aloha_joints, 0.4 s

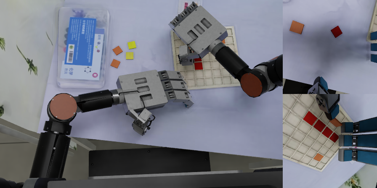R joints -18 91 113 69 -33 -64 -37, 498 -131 38, 5 -27 -96, -100 -2 -4, 11, tips -99 -69 133, -90 -97 126, -59 -103 113, -34 -118 109. L joints -83 -111 -76 94 -49 -66 -102, 271 -3 33, -12 15 -98, 70 -69 -19, 142, tips -105 37 147, -155 202 129, -125 219 128, -94 234 127. Camera 85 36 907, 28 -1 -96, -4 -100 0
[-1.447, -1.946, -1.319, 1.637, -0.851, -1.147, -1.789, 0.98, -0.105, 0.037, 0.147, -0.155, 0.202, 0.129, -0.125, 0.219, 0.128, -0.094, 0.234, 0.127, -0.310, 1.592, 1.968, 1.213, -0.569, -1.122, -0.646, 0.08, -0.099, -0.069, 0.133, -0.090, -0.097, 0.126, -0.059, -0.103, 0.113, -0.034, -0.118, 0.109]

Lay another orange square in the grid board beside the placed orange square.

[-1.447, -1.946, -1.319, 1.637, -0.851, -1.147, -1.789, 0.98, -0.105, 0.037, 0.147, -0.154, 0.201, 0.130, -0.125, 0.218, 0.128, -0.094, 0.234, 0.127, -0.134, 1.562, 1.616, 1.319, -0.559, -1.224, -0.337, 0.08, -0.099, -0.069, 0.133, -0.090, -0.098, 0.127, -0.059, -0.104, 0.114, -0.034, -0.119, 0.109]
